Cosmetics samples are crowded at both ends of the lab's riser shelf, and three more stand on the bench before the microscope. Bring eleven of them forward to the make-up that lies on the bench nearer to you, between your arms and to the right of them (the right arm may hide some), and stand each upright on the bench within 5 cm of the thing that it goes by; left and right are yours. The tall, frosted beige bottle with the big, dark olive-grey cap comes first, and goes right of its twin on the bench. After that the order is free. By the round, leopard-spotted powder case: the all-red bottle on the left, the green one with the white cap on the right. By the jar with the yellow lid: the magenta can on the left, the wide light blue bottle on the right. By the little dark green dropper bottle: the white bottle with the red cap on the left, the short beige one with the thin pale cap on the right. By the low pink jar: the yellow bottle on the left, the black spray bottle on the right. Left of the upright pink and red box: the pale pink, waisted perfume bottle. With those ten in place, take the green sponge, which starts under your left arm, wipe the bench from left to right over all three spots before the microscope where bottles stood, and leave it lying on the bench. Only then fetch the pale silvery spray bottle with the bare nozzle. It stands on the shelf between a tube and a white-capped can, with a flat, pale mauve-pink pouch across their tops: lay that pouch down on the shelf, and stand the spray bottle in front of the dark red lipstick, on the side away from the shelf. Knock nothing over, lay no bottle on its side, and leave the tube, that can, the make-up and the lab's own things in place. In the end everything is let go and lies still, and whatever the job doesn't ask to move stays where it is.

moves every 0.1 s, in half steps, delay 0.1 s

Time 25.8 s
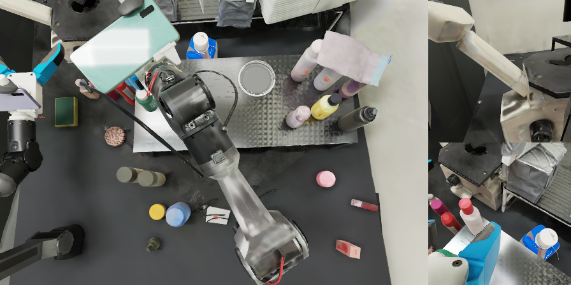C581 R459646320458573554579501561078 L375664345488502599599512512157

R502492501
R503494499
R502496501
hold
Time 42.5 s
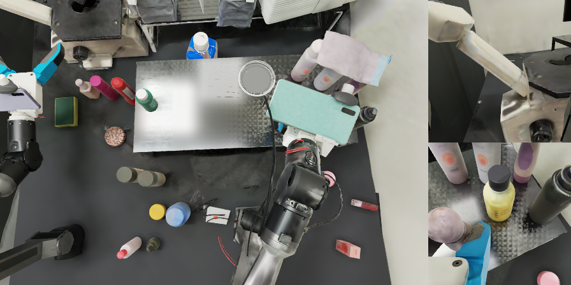C581 R554669294524578558592500461042 L375664345488502599599512512157

R502484508
R502486508
R502490505
R501496503
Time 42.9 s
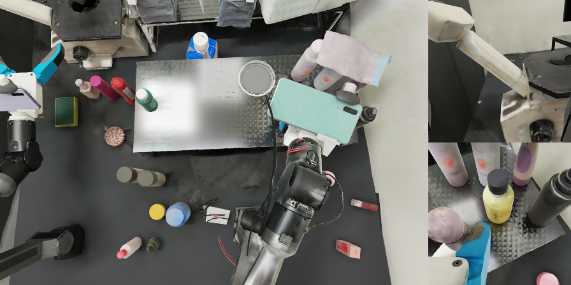C581 R555667295525577558592500461042 L375664345488502599599512512157

hold
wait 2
R511494481503508499490
R523490460503514499490
R543488416505532498490
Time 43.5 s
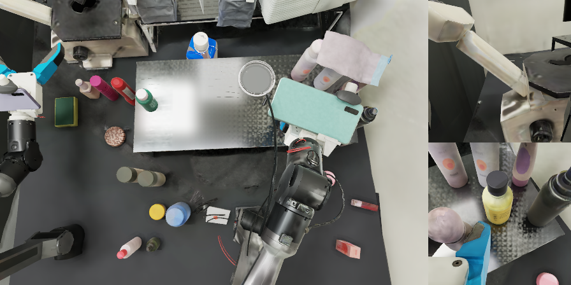C581 R556667294526577559591501459042 L375664345488502599599512512157

R555492382505544498490
R561516355502556501490
R565536344498562503490
R562558342495566504490
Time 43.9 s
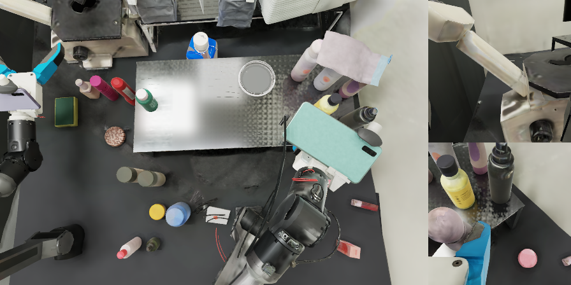C581 R565665277541574553578501437042 L375664345488502599599512512157

R555570345493568505490
R548576350495568504490
R550578347495572504490
R551578340496574503490
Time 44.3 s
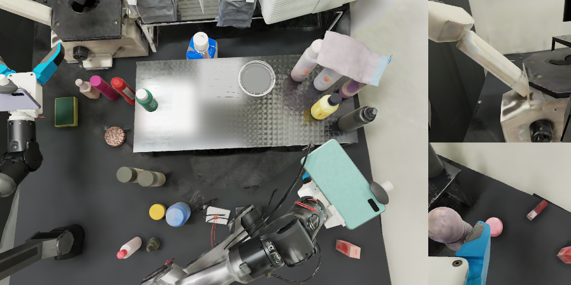C581 R574675253555577532548502412042 L375664345488502599599512512157

R552574343497574498490
R548576346496570495490
R541576353498566495490
R536580362498560492490
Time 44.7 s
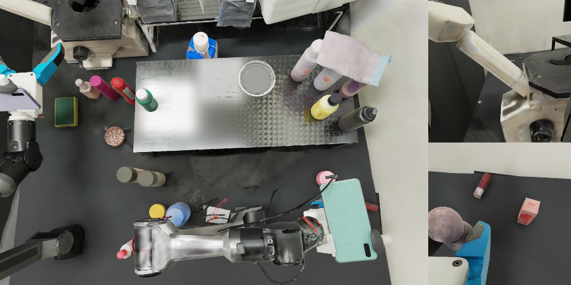C581 R581688228562578505508501400042 L375664345488502599599512512157

R534584370497552494490
R529582408498538495490
R524574433500526496490
R517556461500516496490
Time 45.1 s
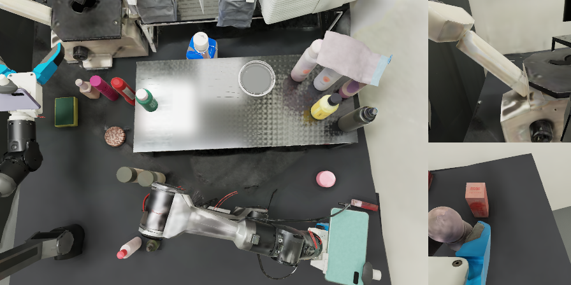C581 R585701209563577487479500402042 L375664345488502599599512512157

R511546472498510499490
R508534486
R503530490
R498524495
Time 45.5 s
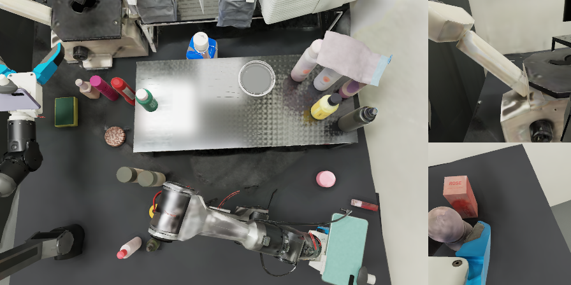C581 R587708206563576484473501404042 L375664345488502599599512512157

R497520496
R497512498500502500532
R498506499500502500532
R496504500500502500522
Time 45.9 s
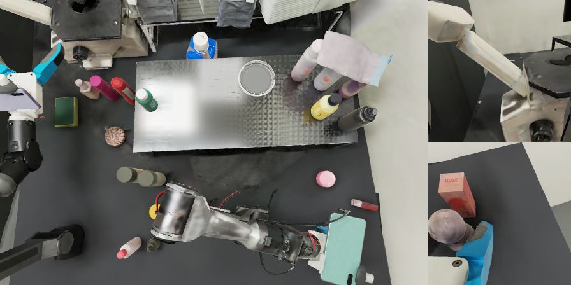C581 R588710205563576483473501404060 L375664345488502599599512512157

R495508502
R495508502
R495508502
R495508502
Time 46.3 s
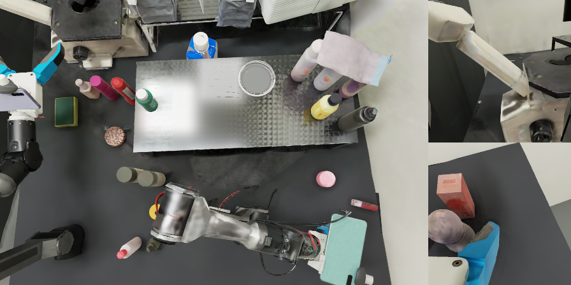C581 R588710205563576482472501404073 L375664345488502599599512512157

R495506502
R495506502
R495506502
R496506500
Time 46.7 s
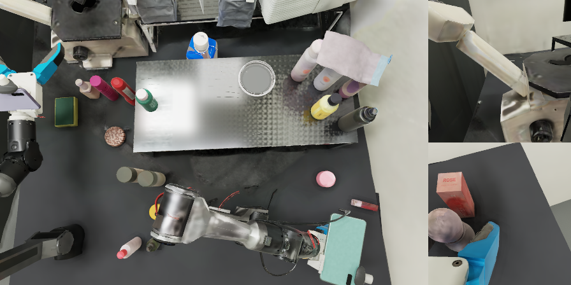C581 R587710205563576482472501404073 L375664345488502599599512512157

R497504501
hold
hold
hold
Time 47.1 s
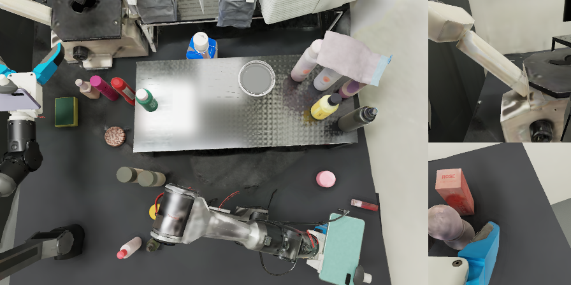C581 R587711205562576482472500404073 L375664345488502599599512512157

R493490505502498501500
R483480509503498504500
R467468518502498508500
R457456524504500509500
R446444531506500510500
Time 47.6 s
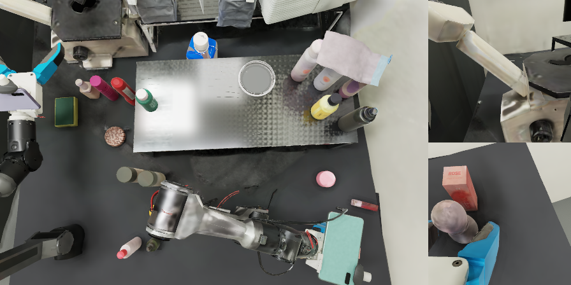C581 R584708207561578484474501403073 L375664345488502599599512512157

R435442537508498511500
R437432563509486508500
R442424587510476506500
R459412617513458501500
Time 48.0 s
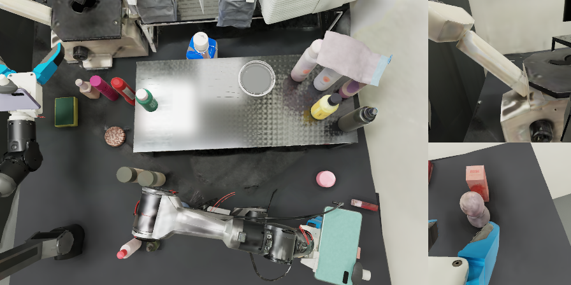C581 R576697214559580489479503402073 L375664345488502599599512512157

R472408640516446495500
R480406649517440491500
R482406655515434490500
R478404653512432491500
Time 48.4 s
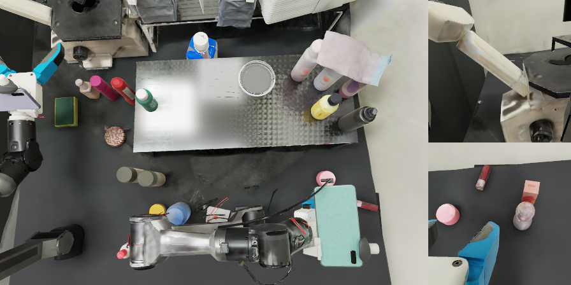C581 R573683235561578513509510401073 L375664345488502599599512512157

R474404653508432493500
R468406650506436494500
R463408647504440493500
R472408640501450489500
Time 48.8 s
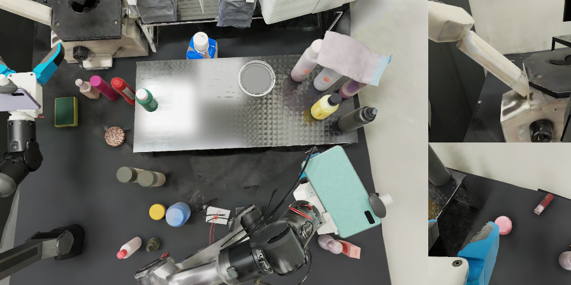C581 R568667260553574543549514414073 L375664345488502599599512512157

R482406637501456487500
R495420628499468486500
R500436619495474484500
R509466594489486487500
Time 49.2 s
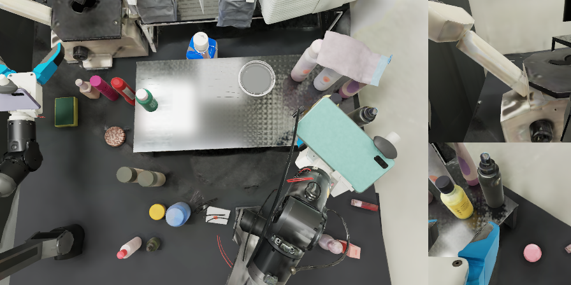C581 R564655282544572554571509430073 L375664345488502599599512512157

R521490574486496488500
R521498540491502492500
R517500514493504496500
R511492501
